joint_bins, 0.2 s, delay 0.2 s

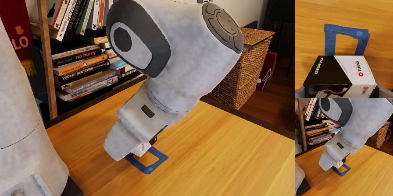R joints -21 6 -7 -169 50 145 50, 205 -71 56, -7 52 -85, -99 -15 -1, 57. Camera -33 -352 374, 58 61 -54, 71 -71 -3

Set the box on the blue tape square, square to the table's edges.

126 132 128 130 133 129 124 173
